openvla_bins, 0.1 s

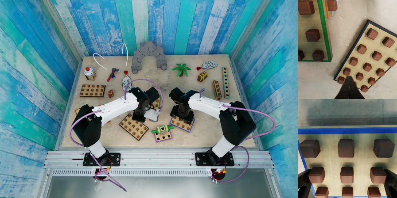R 186 119 967, 1 50 87, 89 39 -23, 77. L -48 102 918, -5 43 90, -21 88 -43, 0. Camera 943, -2 -49 -87

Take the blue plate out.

128 128 128 128 128 128 101 128 128 128 128 128 128 0
